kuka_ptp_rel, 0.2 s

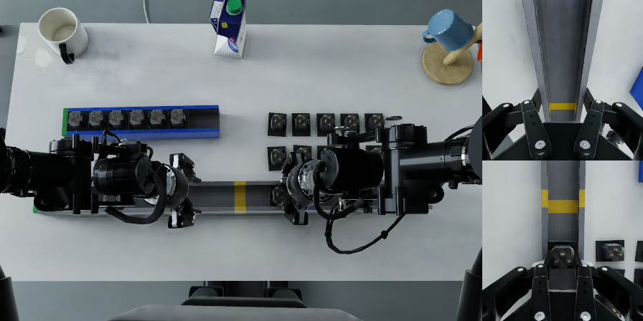R joints 100 -15 -43 100 84 -19 -7, 273 -94 76, 0 26 -97, 100 0 0, 33. L joints -94 17 41 -98 -82 18 5, 274 82 55, 0 -31 -95, 100 0 1, 62. Camera 149 -1 904, 23 -1 -97, -1 -100 1

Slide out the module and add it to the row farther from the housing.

R: PTP_REL {A1 -0.89, A2 -5.95, A3 -1.13, A4 1.78, A5 -5.56, A6 0.74, A7 -1.86}
R: GRIP(26.1)
L: PTP_REL {A1 0.01, A2 0.01, A3 0.00, A4 -0.07, A5 0.00, A6 -0.03, A7 -0.08}
L: GRIP(55.4)
